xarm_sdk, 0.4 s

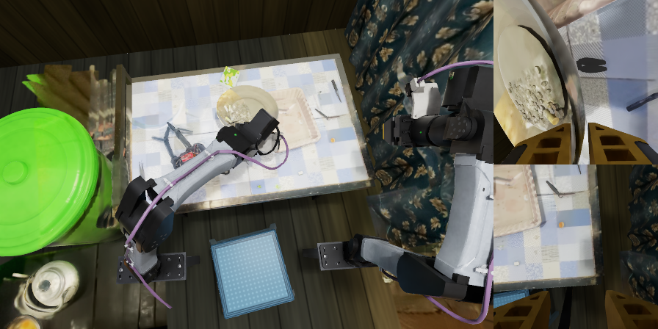R 276 -357 313, 46 0 -89, 0 -100 0, 34. L 375 -8 115, 55 -4 -83, -82 12 -55, 7. Camera 32 5 876, 31 -1 -95, -6 -100 -1
right.set_servo_cartesian([276.2, -357.0, 313.1, 179.7, -27.1, 0.4])
right.set_gripper_position(313)
left.set_servo_cartesian([375.4, -7.8, 114.7, -146.3, 2.2, -96.9])
left.set_gripper_position(66)

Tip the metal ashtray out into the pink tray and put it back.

right.set_servo_cartesian([275.9, -357.2, 312.8, 179.7, -27.0, 0.4])
right.set_gripper_position(318)
left.set_servo_cartesian([338.6, -74.6, 155.2, -141.4, -4.9, -111.7])
left.set_gripper_position(0)
